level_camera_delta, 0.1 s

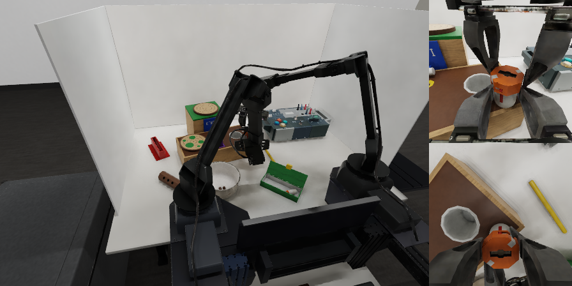R 164 526 816, 2 100 2, 90 0 -43, 44. L 161 553 802, -1 17 99, 100 -2 2, 37. Camera 664, 0 59 81, 100 0 0

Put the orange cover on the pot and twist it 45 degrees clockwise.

R497500500501502501518 L502500500500501500463
